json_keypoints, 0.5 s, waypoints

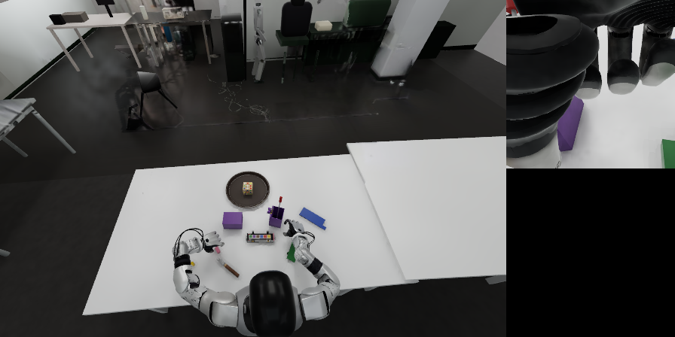R 349 -130 54, 18 48 -86, -96 27 -6, 44, tips -10 -73 133, -10 -131 132, 4 -79 86, 19 -84 84, 33 -87 74. L 283 220 42, 0 0 -100, 48 -88 0, 37, tips -14 72 136, -15 122 135, -1 79 85, 14 83 83, 28 83 77. Camera -73 42 1062, 64 -2 -77, -6 -100 -2
{"right": {"points": [326.9, -187.0, 157.6, 379.6, -138.4, 56.2, 318.0, -121.3, 52.6], "thumb": [-9.8, -73.4, 133.2], "index": [-9.8, -130.7, 131.9], "middle": [3.8, -79.4, 85.9], "ring": [18.6, -83.6, 83.7], "little": [33.3, -87.4, 73.7]}, "left": {"points": [282.9, 220.4, 162.4, 296.7, 195.6, 42.4, 269.4, 245.3, 42.4], "thumb": [-13.5, 72.4, 135.8], "index": [-14.8, 122.2, 134.7], "middle": [-1.0, 79.2, 85.1], "ring": [13.9, 82.6, 83.2], "little": [28.3, 82.8, 76.7]}}

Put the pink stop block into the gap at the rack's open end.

{"right": {"points": [326.8, -186.8, 157.8, 381.3, -138.6, 56.5, 316.1, -120.6, 52.7], "thumb": [-9.7, -73.5, 133.2], "index": [-9.8, -130.6, 131.9], "middle": [3.8, -79.4, 86.0], "ring": [18.6, -83.6, 83.9]}, "left": {"points": [282.5, 219.4, 137.3, 296.3, 193.6, 17.0, 267.0, 246.9, 17.6], "thumb": [-13.5, 72.6, 135.8], "index": [-14.8, 122.0, 134.7]}}
